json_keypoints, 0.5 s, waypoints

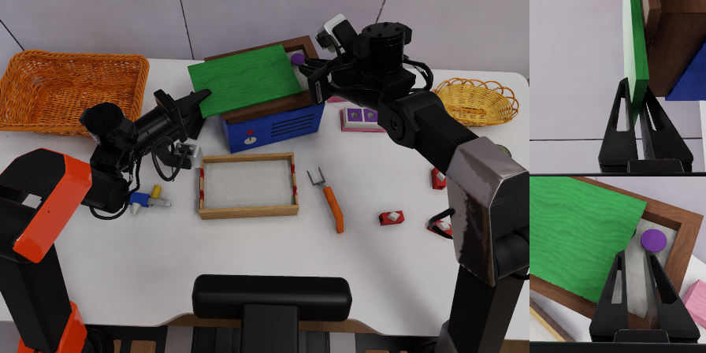R 495 -58 185, 65 61 -45, 68 -73 -1, 14. L 440 121 156, 68 -73 -1, -1 0 -100, 6. Camera 18 8 744, 41 0 -91, 4 -100 2
{"right": {"points": [416.3, -131.7, 238.5, 483.0, -45.9, 184.9, 506.1, -70.8, 184.6]}, "left": {"points": [358.4, 209.2, 157.1, 440.2, 121.4, 143.3, 440.4, 121.4, 169.3]}}

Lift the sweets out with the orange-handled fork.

{"right": {"points": [355.9, -155.4, 264.9, 416.3, -60.6, 214.5, 454.4, -100.8, 215.0]}, "left": {"points": [358.2, 209.1, 156.1, 440.0, 121.4, 145.0, 440.2, 121.4, 165.0]}}
